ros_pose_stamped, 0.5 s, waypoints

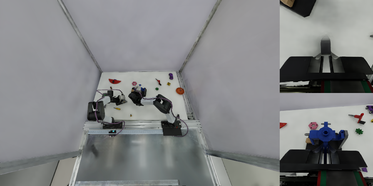R 361 27 88, 94 -16 -29, -16 -99 0, 16. L 257 228 23, 22 -67 -70, -95 -31 0, 15. Camera -146 2 970, 49 1 -87, -1 -100 -2
right_pose: {position: {x: 0.3614, y: 0.0274, z: 0.0881}, orientation: {x: 0.801, y: -0.065, z: 0.593, w: 0.049}}
right_gripper: {position: 0.0159}
left_pose: {position: {x: 0.2573, y: 0.2278, z: 0.0225}, orientation: {x: 0.747, y: -0.542, z: 0.313, w: 0.225}}
left_gripper: {position: 0.0154}

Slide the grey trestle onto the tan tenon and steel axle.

right_pose: {position: {x: 0.3615, y: 0.0274, z: 0.0881}, orientation: {x: 0.801, y: -0.065, z: 0.593, w: 0.049}}
right_gripper: {position: 0.0000}
left_pose: {position: {x: 0.2627, y: 0.2307, z: 0.0582}, orientation: {x: 0.773, y: -0.519, z: 0.300, w: 0.206}}
left_gripper: {position: 0.0000}
